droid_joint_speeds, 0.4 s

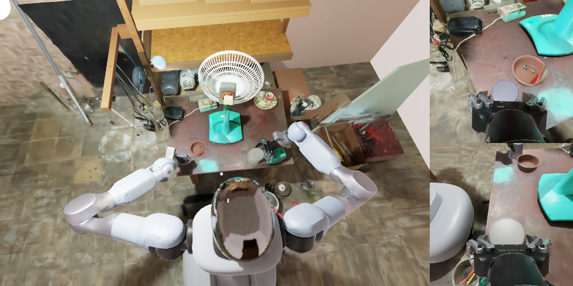R joints -11 31 -32 86 18 -8 -69, 440 -201 50, -5 57 -82, 100 10 0, 91. L joints 2 -18 58 -117 -94 26 -32, 463 235 45, 53 -18 -83, -32 -95 0, 83. Camera -34 52 1243, 43 -1 -90, -5 -100 -2

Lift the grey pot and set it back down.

[0.03, -0.02, 0.00, 0.03, 0.02, -0.03, -0.02, 0.52, -0.03, 0.05, -0.03, -0.06, -0.04, 0.04, -0.02, 0.19]
